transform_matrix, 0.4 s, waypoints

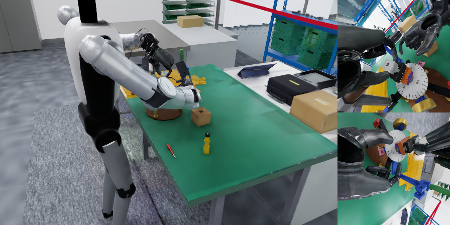R 430 -35 183, -44 84 -31, 89 46 1, 53, tips 81 125 75, 41 143 147, 26 99 68, 2 107 72, -20 113 68. L 395 27 215, 10 8 -99, -48 88 2, 29, tips 50 -125 89, 6 -131 147, -8 -97 68, -29 -99 69, -49 -97 67. Camera -161 -1176 768, 38 77 -51, 90 -44 0
right matrix: -0.149 0.886 -0.439 0.430 0.274 0.463 0.843 -0.035 0.950 0.005 -0.311 0.183; gripper: 0.053; thumb: 0.081 0.125 0.075; index: 0.041 0.143 0.147; middle: 0.026 0.099 0.068; ring: 0.002 0.107 0.072; little: -0.020 0.113 0.068
left matrix: -0.873 -0.476 0.105 0.395 -0.469 0.879 0.083 0.027 -0.131 0.023 -0.991 0.215; gripper: 0.029; thumb: 0.050 -0.125 0.089; index: 0.006 -0.131 0.147; middle: -0.008 -0.097 0.068; ring: -0.029 -0.099 0.069; little: -0.049 -0.097 0.067

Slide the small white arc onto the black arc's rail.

right matrix: -0.142 0.895 -0.422 0.431 0.280 0.445 0.850 -0.037 0.950 0.003 -0.314 0.183; gripper: 0.058; ring: 0.002 0.107 0.071
left matrix: -0.775 -0.627 0.083 0.395 -0.619 0.779 0.104 0.027 -0.130 0.029 -0.991 0.215; gripper: 0.000
